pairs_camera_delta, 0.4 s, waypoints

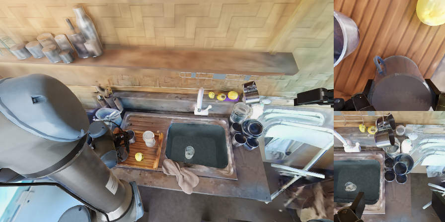R 411 -21 407, 10 12 99, 99 5 -11, 88. L -274 250 848, 5 57 82, 28 78 -56, 70. Camera 1055, -4 -58 -82

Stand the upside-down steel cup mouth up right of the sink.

R: position x=-48 y=+0 z=+58 rotation rx=+8.4 ry=-6.5 rz=+6.6 | L: position x=+1 y=-41 z=-60 rotation rx=-1.1 ry=+2.4 rz=+0.5 grip=-40
